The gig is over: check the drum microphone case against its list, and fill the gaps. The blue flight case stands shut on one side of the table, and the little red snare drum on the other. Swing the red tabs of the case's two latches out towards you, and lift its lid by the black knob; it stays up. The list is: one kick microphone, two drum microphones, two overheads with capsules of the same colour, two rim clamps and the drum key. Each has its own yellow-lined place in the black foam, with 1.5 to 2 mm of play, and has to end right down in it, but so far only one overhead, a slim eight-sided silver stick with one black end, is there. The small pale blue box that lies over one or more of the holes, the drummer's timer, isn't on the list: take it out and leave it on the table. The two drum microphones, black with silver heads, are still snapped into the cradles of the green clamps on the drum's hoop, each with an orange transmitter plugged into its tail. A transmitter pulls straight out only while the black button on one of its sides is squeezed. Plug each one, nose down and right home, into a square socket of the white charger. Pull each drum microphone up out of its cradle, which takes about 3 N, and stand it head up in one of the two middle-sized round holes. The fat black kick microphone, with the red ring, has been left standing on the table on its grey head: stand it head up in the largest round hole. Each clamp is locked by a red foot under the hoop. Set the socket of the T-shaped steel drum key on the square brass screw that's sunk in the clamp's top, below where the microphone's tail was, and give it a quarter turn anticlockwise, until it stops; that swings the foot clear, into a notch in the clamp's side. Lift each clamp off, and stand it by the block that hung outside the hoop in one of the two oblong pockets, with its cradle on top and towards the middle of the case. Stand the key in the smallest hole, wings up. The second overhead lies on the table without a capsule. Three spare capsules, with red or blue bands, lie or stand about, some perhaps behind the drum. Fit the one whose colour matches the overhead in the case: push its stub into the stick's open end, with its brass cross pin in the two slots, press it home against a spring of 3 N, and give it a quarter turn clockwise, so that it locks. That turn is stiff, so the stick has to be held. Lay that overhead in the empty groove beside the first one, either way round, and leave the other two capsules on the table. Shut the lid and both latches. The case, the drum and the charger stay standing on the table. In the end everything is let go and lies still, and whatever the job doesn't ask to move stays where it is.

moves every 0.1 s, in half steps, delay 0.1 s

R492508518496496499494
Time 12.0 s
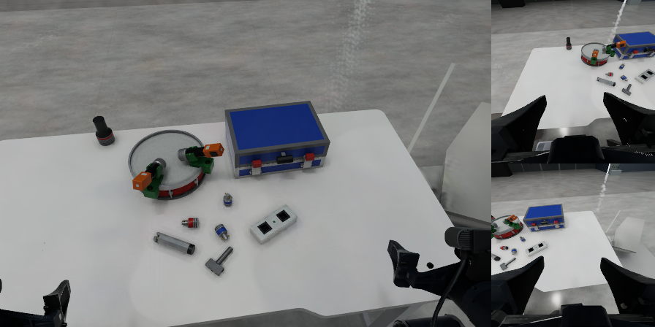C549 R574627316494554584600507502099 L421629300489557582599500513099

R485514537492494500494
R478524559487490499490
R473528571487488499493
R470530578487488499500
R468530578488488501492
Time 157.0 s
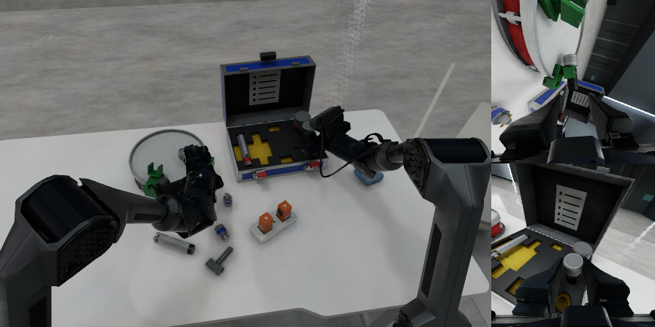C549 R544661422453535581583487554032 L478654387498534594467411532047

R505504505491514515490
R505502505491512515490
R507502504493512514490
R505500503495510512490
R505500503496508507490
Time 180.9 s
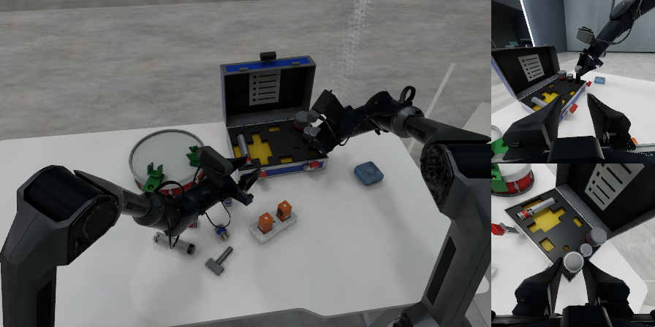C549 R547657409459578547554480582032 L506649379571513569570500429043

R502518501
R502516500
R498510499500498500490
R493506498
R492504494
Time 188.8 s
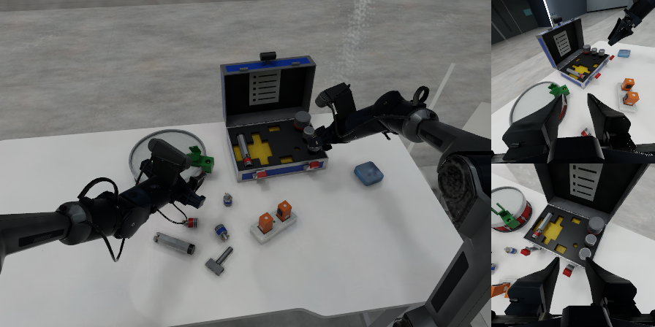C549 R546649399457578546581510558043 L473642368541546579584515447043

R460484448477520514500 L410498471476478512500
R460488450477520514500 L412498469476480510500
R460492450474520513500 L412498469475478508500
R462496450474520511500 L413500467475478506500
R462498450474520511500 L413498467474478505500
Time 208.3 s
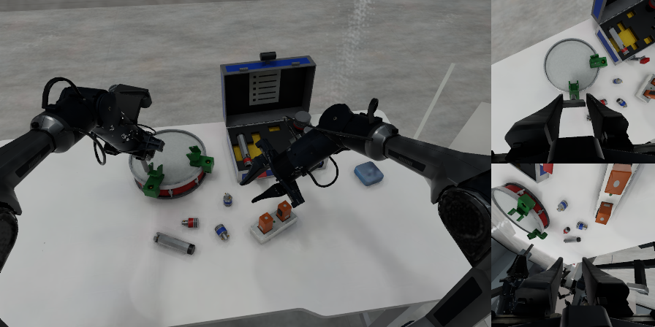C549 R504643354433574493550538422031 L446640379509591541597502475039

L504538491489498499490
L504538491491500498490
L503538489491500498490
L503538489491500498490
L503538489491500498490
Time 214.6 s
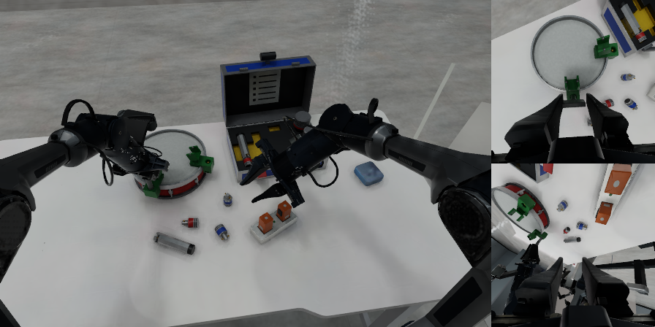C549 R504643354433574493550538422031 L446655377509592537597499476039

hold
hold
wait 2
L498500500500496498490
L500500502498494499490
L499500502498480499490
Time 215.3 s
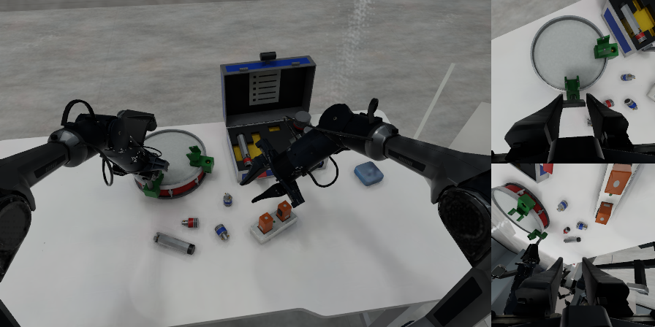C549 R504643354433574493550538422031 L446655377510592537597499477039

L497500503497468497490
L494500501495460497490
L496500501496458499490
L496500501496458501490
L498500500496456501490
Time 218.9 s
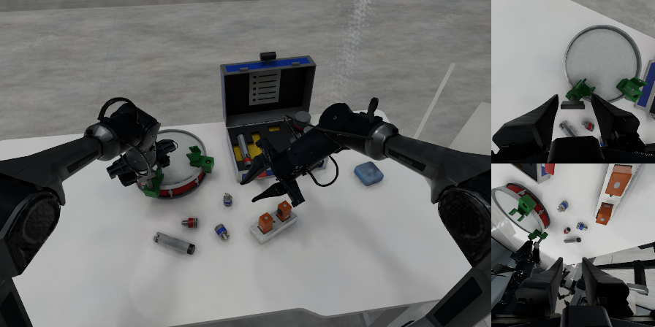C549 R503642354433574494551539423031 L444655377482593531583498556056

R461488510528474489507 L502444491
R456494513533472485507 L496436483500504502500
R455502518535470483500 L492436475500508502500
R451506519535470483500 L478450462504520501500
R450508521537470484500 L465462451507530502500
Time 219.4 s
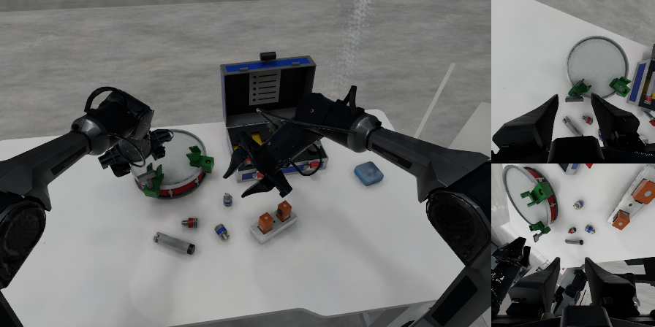C549 R496639356441580497567547443041 L443645375482592534585497552056

R448510522537470484505 L452476442509538504500
R448510524539470484505 L449482445513542503500
R446510524539470484505 L449482445516546504500
R444510525539472484500 L449480447516546504500
R442510525541472483505 L449480447516546504500
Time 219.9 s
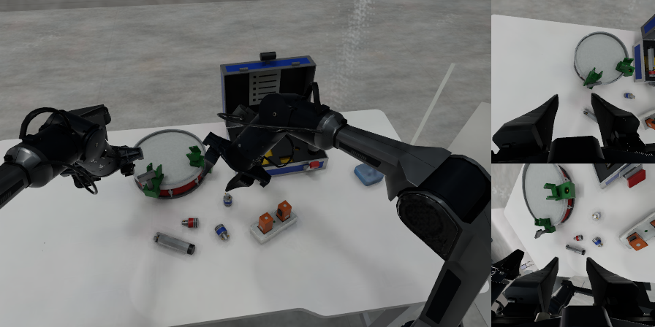C549 R486640359450586506582550471047 L432639363490589545596498527056

R442510523542472485500 L449480445516546504500
R440510524542472485500 L454482448515544502500
R439510526542472485500 L458482451515542502500
R437508527542472485505 L473484466513534503500
R436508525542472485505 L484486477511526501500
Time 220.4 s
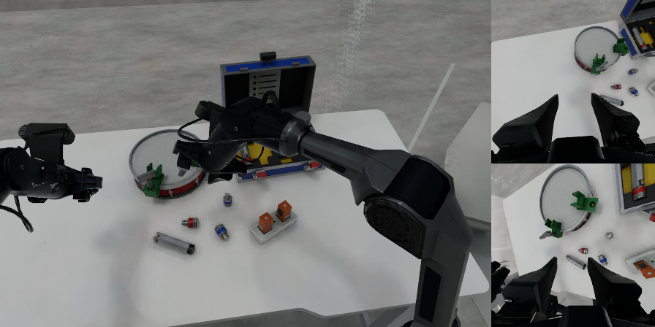C549 R474642364458588522590543503053 L420635351503583555600500493056

R436508525544472485506 L493492489506512499500
R434510525544472487500 L500498494503506497500
R434510525544472487505 L505502495
R432510524544472487500 L505502495
R430510524544472485505 L503500497
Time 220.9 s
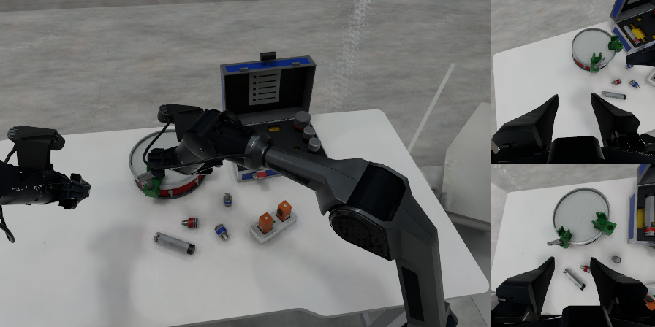C549 R463644369461585537591530528061 L419634350506581558599502487056

R431512522544474487500 L503500497
R450510515532480490500 L503500497
R455510511527484493506 L503502497
R459510510523486494506
R459508510523486494500
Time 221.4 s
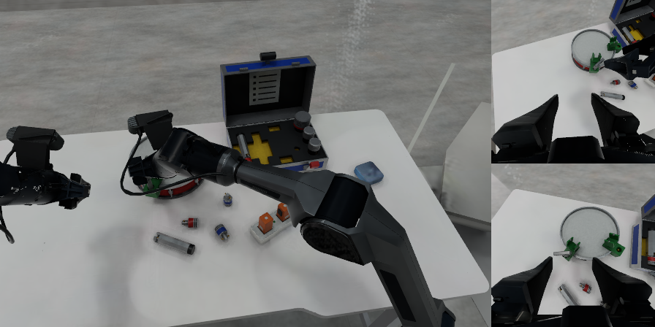C549 R453647373463578551588512546070 L419634350507581558599500488056

R463510508519486495500
R468506504515488496500
R472506503514490497500
R474508503514490497500
R473510501514490497500
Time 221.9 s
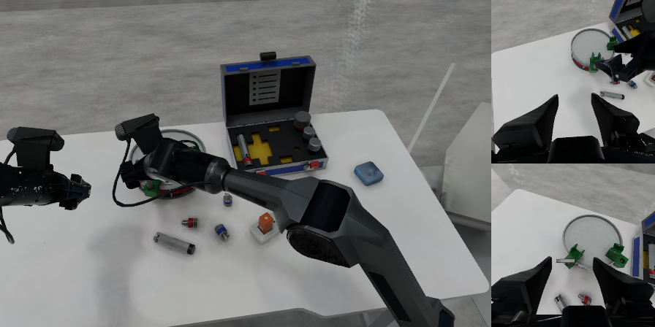C549 R449649375463574556586505551071 L419634349507581558599500488056

R473512501512490497500
R475508498510490498500
R479504497508492500500
R484502496506494500500
R486500495504494501500
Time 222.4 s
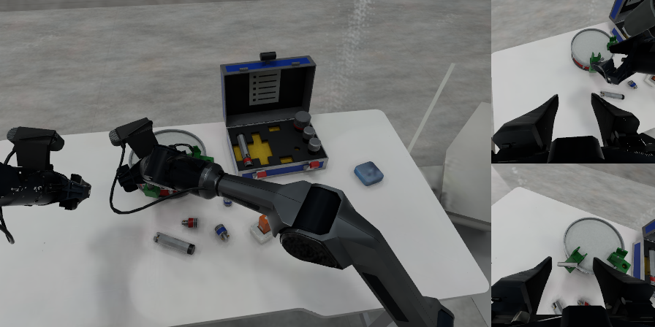C549 R447651376463573558585500553071 L419634349507581558599500488056

R486502495
R488502495
R488502495
R493500498
hold
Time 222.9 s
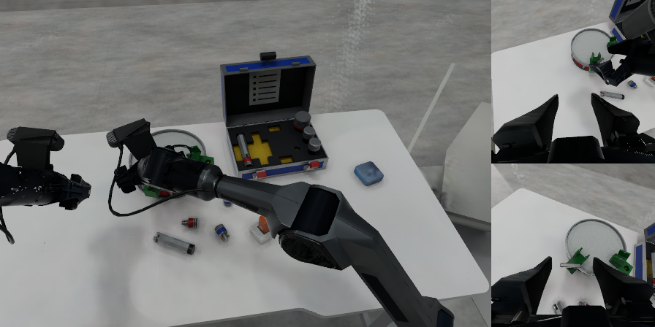C549 R445651375462572558583500555071 L419634349507581558599500488056

hold
hold
hold
R500502500500504500500
R500504500500510500500
R500510498498514500500
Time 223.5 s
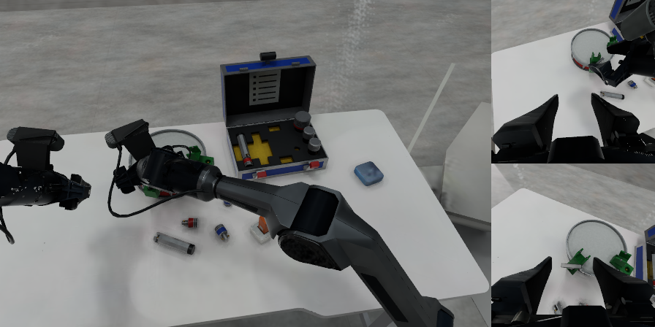C549 R445651375461571559583499555071 L419634349507581558599500488056

R503518497496518501500
R506522499496514499500
R508522500498510499500
R506520500498506499500
R509518502
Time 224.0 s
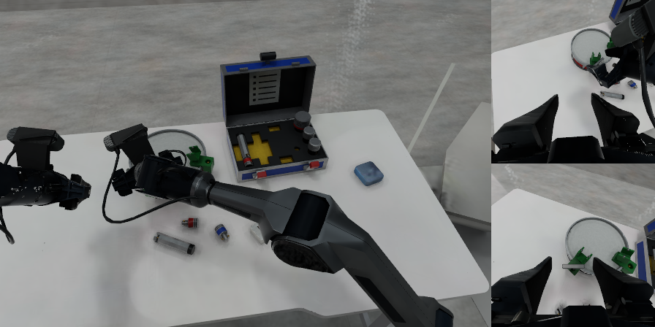C549 R444653375465571561587500550071 L419634349507581558599500488056

R509520502
R509520502
R507516502
R506512500
R506510500
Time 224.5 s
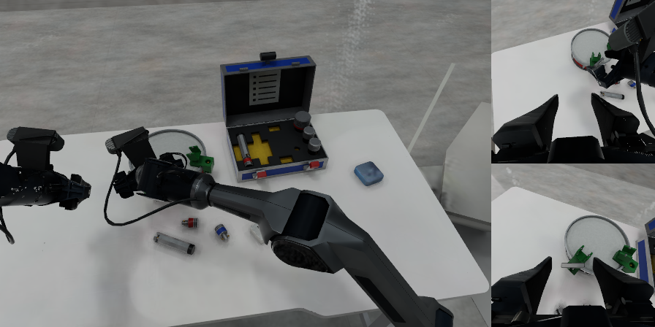C549 R445655375465571561587499550071 L419634349507581558599500488056

R506508500
R506508500
R506506500498504500460
R504504501498502500460
R502502501500502500460
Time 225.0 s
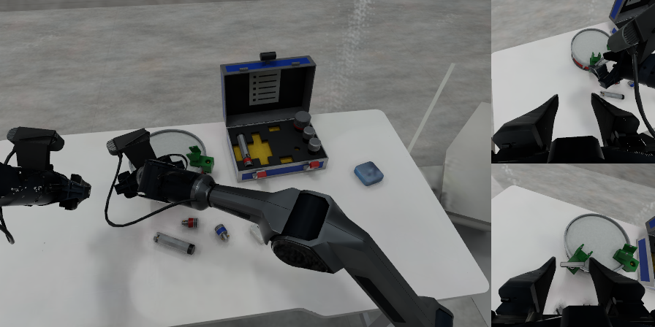C549 R445656375466572561587500549039 L419634349507581558599500488056

R500500500500500500460
R500500500500500500460
R500500500500500500460
R500500500
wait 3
R500500500501492498490
R500502498503486497490
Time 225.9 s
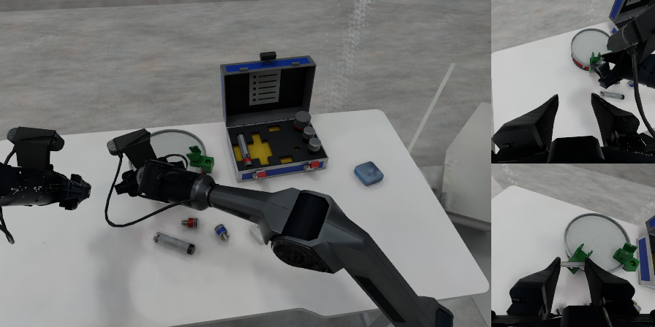C549 R445656375466572561587500549040 L419634349507581558599500488056

R498502499505472495490
R498504499505462495490
R498502499505454495490
R500502498503452495490
R498504499502452493490
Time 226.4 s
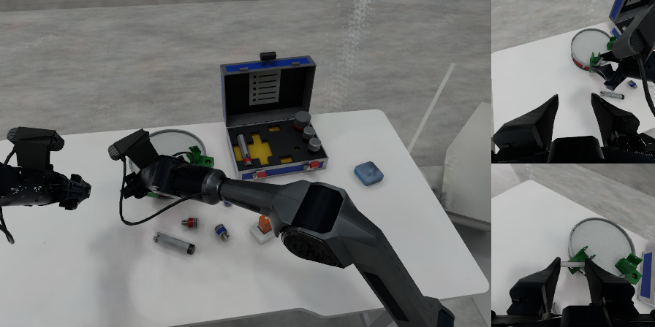C549 R445656375455571554574496567040 L419634349507581558599500488056

R498502499502454493490
R498502500502454491490
R498504500500452492490
R498502500496452493490
R498502500494452493490
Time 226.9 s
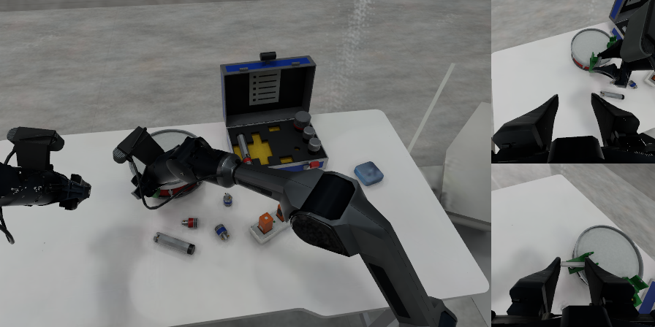C549 R444656374443573537548494588040 L419634349507581558599500488056

R498502500495450495490
R500502498498450499490
R500502498498450500490
R500500498498450500490
R500500498498452500490
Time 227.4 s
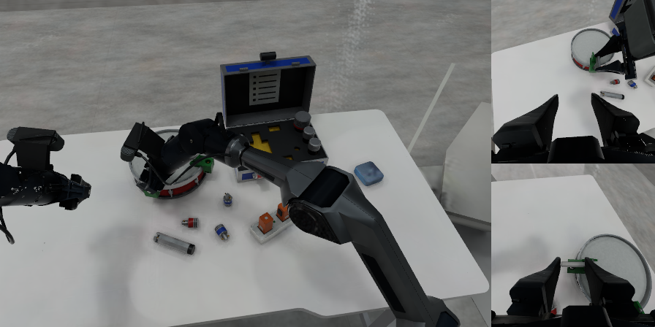C549 R444656374436576513516496599040 L419634349507581558599500488056

R499500496500452502490
R501500496500466502490
R501500498500476502490
R499500496500492502490
R497500495501502504490
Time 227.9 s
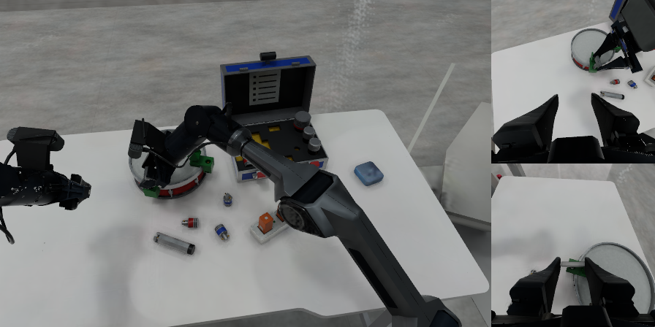C549 R444656374434575497494498600040 L419634349507581558599500488056

R497500495501518504490
R498500499501532506490
R500500500501534504490
R500498498501530504490
R500498500499518502490
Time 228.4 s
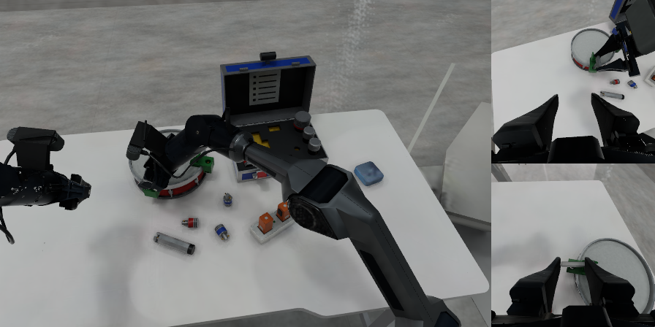C549 R444656374433574509510497599040 L419634349507581558599500488056

R500498500499508502490
hold
hold
hold
hold
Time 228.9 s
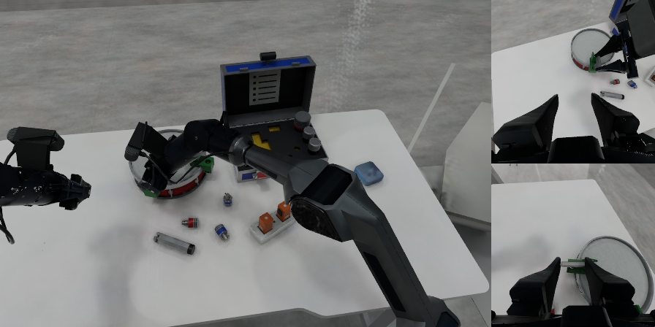C549 R444656374433573513515496599040 L419634349507581558599500488056

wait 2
R498498499
R498498499
R496492499
R496488501
R496480501
R495474503
R497470503
R497466503
R497466503
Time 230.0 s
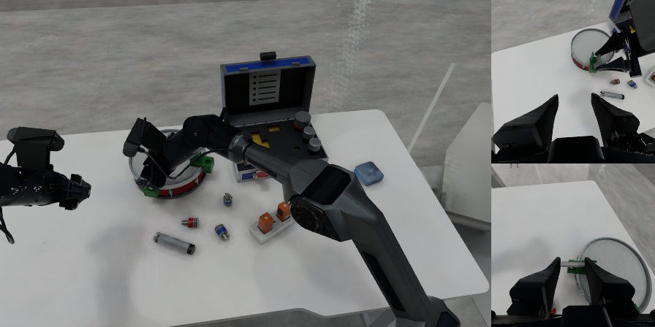C549 R444654374433574512515498599040 L419634349507581558599500488056

R499466502
R499466502
R498466500
R503448505
R511436510505500503490
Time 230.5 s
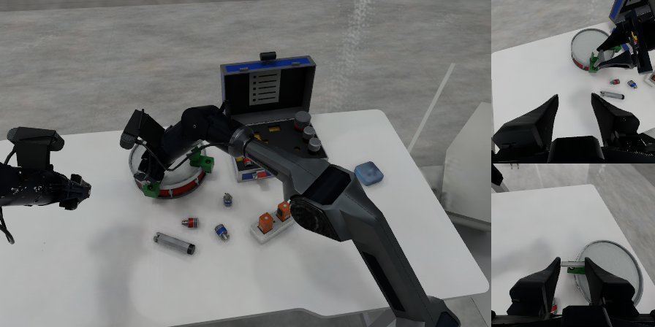C549 R444647375433574512515498599040 L419634349507581558599500488056

R530422521507500504490
R547414531510502506490
R566420547509502504490
R574434553509502504490
R572452548509500502490
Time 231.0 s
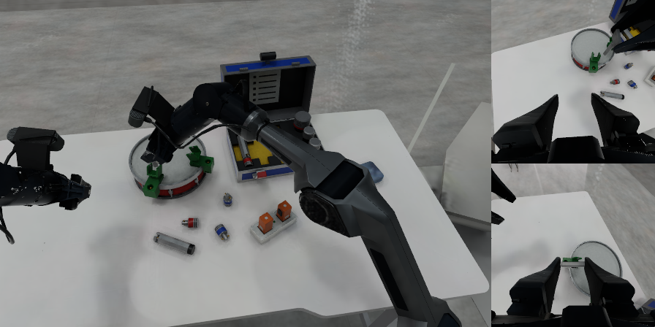C549 R451636379433573514516496599040 L419634349507581558599500488056

R572472546506500500490
R571486544
R571492544501498498490
R569508542499498496490
R566520539497500497490
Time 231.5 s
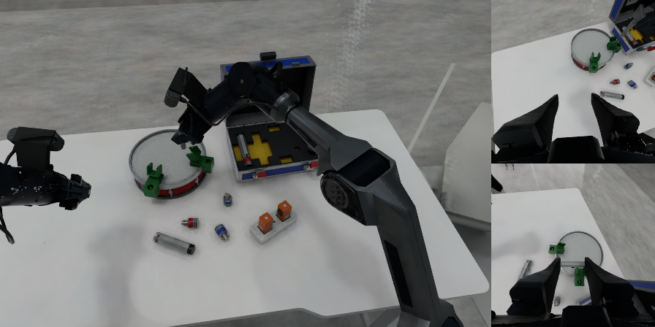C549 R466634390433573516518495598040 L419634349507581558599500488056

R554524534497500497490
R539532523497498497490
R524532514
R515536509498496499490
R508528508
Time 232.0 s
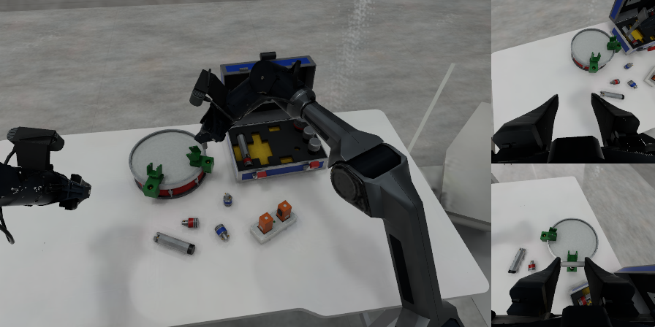C549 R477642395436576512518499598040 L419634349507581558599500488056

R504520509
R502516510
R500516508
R498514509
R498510507
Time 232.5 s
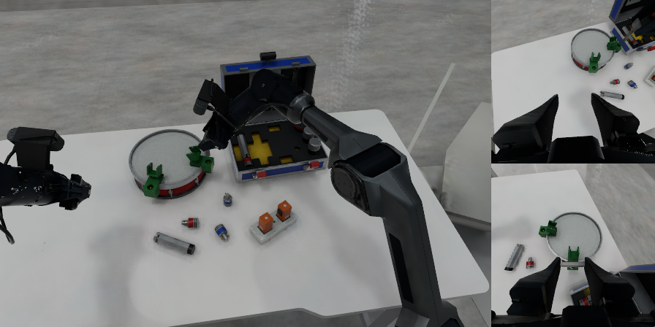C549 R477646395436576511517500599040 L419634349507581558599500488056

R498510509
R500512506
R500506506
R500502506
R500496508
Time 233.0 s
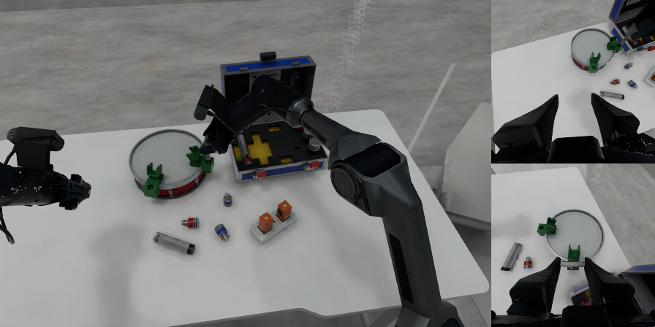C549 R477650395436576511517500599040 L419634349507581558599500488056

R500494508
R500494508
R500494508
R500496506
R499496504
R499496502
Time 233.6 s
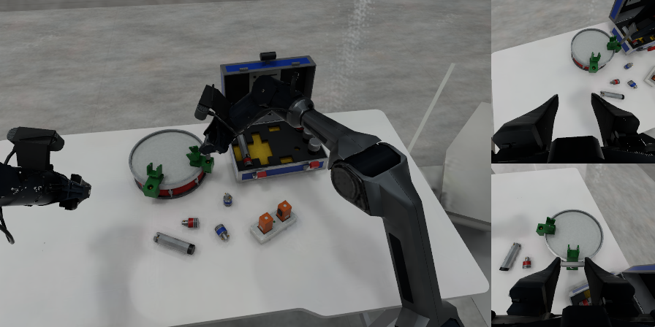C549 R477649395436576512517499599040 L419634349507581558599500488056

R499496502
hold
hold
hold
hold
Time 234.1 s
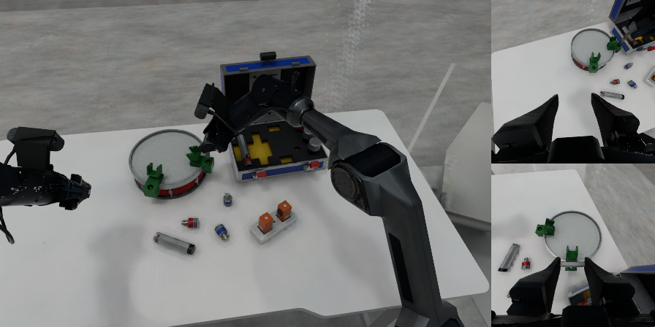C549 R477649396435575513517498599040 L419634349507581558599500488056

hold
R500506500
R500512500
R500516500
R500520500
R502518500
R502514500
R501508498
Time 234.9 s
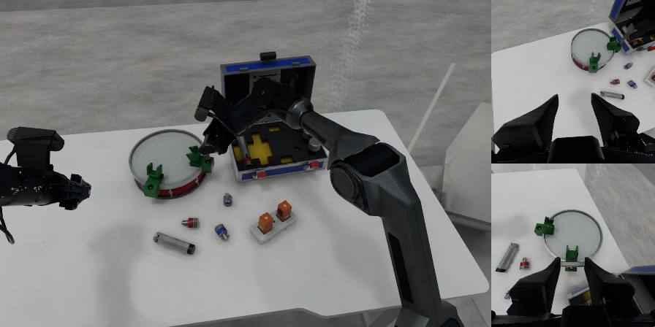C549 R477651396435575513517498599040 L419634349507581558599500488056

R501506498
R501506498
R500504498
R500502500
hold
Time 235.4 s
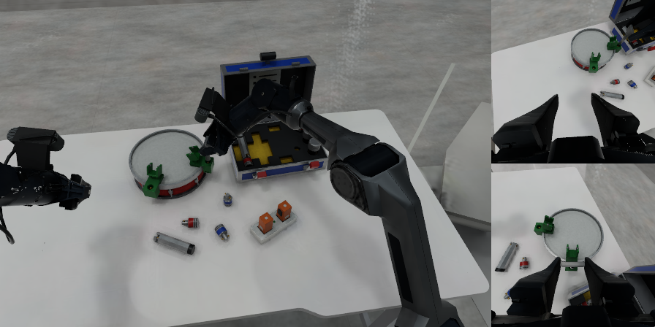C549 R477652396435575513517498599040 L419634349507581558599500488056

hold
R500502500
hold
R500504500
R500504498
R500508498
R500510500
R500510500
R500508500
R500508498
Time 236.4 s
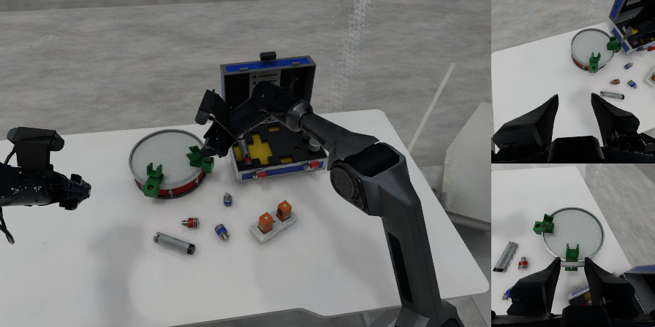C549 R477653396435575513517498599040 L419634349507581558599500488056

R501506498
R501506498
R503504497
R503500497
R503498497
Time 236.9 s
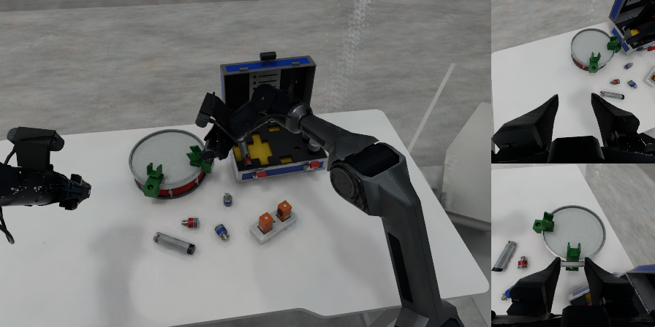C549 R477655395435575512517499599040 L419634349507581558599500488056

R503496497
R504498499
R502500500
R502502500
R498506500
R496510499
R496510499
R496512499
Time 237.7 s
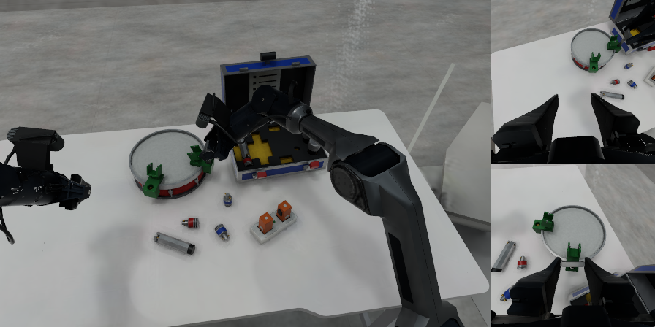C549 R477655395435575513517498598040 L419634349507581558599500488056

R498512500
R498510500
R498508499
R498506499
R498506499
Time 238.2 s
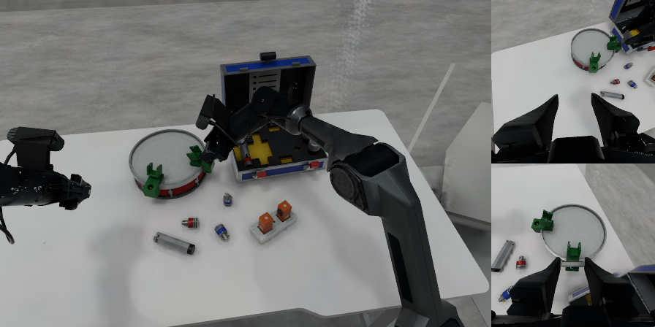C549 R477656395435575513517498598040 L419634349507581558599500488056

R496504499
R498504499
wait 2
R500502502500496498490
R501502504500490498490
R500500502500484498490
R502502500501480498490
R501502498501484498490
R502502500501492498490
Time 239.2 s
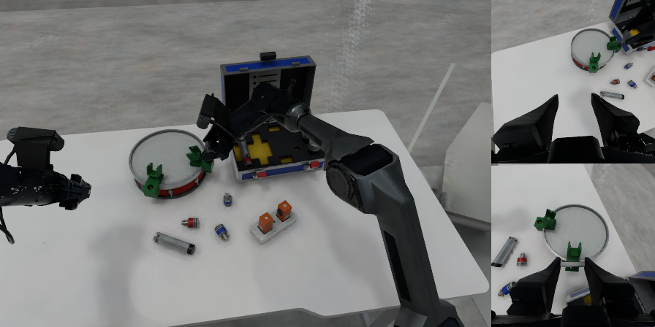C549 R477656396435575507509498600040 L419634349507581558599500488056

hold
hold
hold
R500502500500498500518
R500502500500498500518
R500502500500498500515
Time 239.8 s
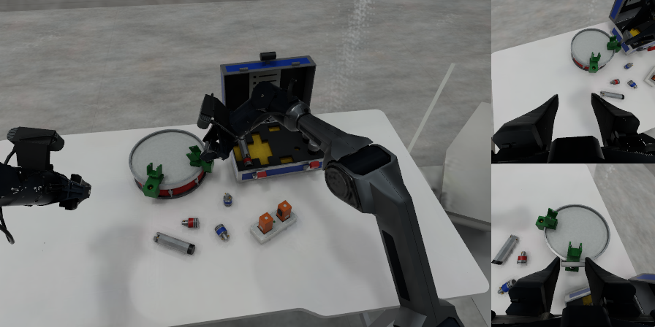C549 R477656396435576506507498600048 L419634349507581558599500488056

hold
R502496500
R502496500
hold
hold
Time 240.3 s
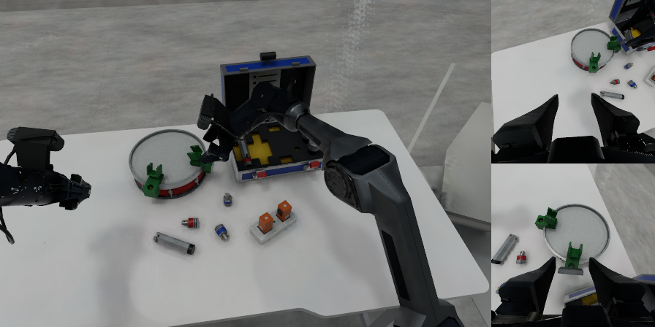C549 R477656396435576506507498600056 L419634349507581558599500488056

hold
hold
hold
R500490500
R500480498
R499466496
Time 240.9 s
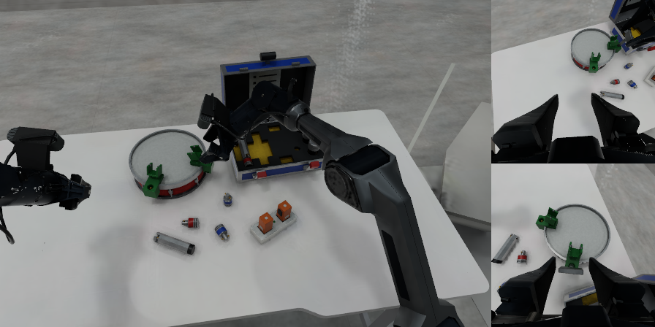C549 R477656396435575505506498600056 L419634349507581558599500488056

R497454497500504500500
R498458499498518500500
R499468502496530501500
R499484504496540501500
R498496507496546501500
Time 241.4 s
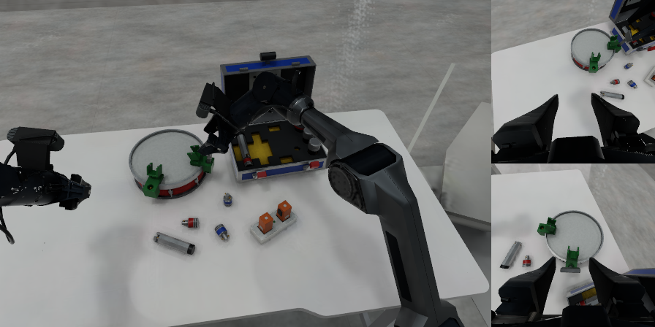C549 R477649396435575510516500599056 L419634349507581558599500488056

R498500507499548502500
R498498507500550502500
R500496506503552503500
R500494506503552503500
R500494506503550505500
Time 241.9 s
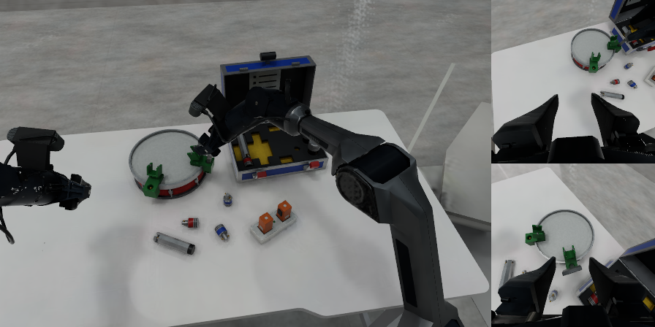C549 R477650396443576531551502586056 L419634349507581558599500488056

R500492506505550505500
R500492506505550505489
R499492504505550505489
R497490505505548505490
R499490502505548505495
